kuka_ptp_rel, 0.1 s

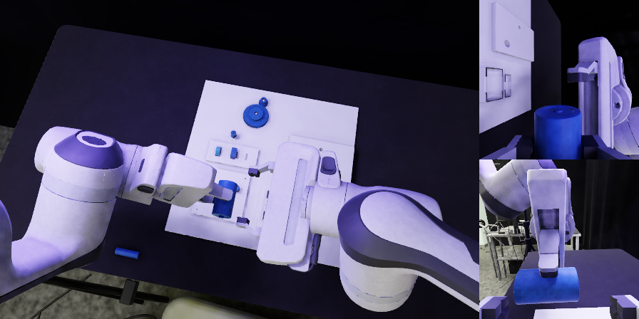R joints -74 69 78 -144 18 158 -67, 452 -34 203, 0 96 -29, 100 0 -1, 77. L joints -27 14 18 -140 -92 107 106, 443 14 196, 2 -95 -32, 0 -32 95, 33. Camera 305 -50 807, 33 7 -94, 22 -98 0

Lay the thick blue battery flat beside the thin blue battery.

R: PTP_REL {A1 -2.25, A2 -0.59, A3 0.00, A4 0.07, A5 -0.85, A6 -2.18, A7 -0.05}
R: GRIP(77.9)
L: PTP_REL {A1 0.34, A2 -0.20, A3 0.50, A4 -0.01, A5 1.63, A6 -0.17, A7 0.35}
L: GRIP(10.7)
